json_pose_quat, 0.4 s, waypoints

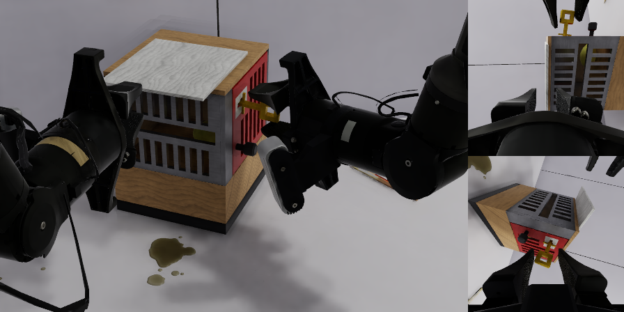R 430 -158 154, 92 36 -15, 4 29 96, 44. L 411 0 196, 80 -60 -2, -1 1 -100, 26. Camera -233 103 509, 82 -27 -50, -32 -95 0
{"right": {"position": [0.430, -0.158, 0.154], "rotation": [0.434, 0.346, 0.674, 0.486], "gripper": 0.044}, "left": {"position": [0.411, 0.000, 0.196], "rotation": [0.313, -0.319, 0.638, -0.627], "gripper": 0.026}}

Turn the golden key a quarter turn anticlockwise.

{"right": {"position": [0.433, -0.160, 0.153], "rotation": [0.407, 0.372, 0.656, 0.516]}}
